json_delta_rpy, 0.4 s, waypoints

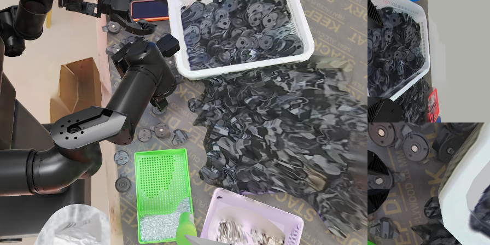R 444 37 35, 21 -18 -96, 61 -75 27, 21. L 475 228 209, 95 -14 -26, -14 -99 0, 94. Camera 482 -417 1071, 3 35 -93, 100 -7 0

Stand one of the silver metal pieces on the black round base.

{"right": {"position": {"x": -3.2, "y": -9.9, "z": 60.0}, "rotation": {"roll": -0.4, "pitch": -0.3, "yaw": -0.1}, "grip": 0.45}}
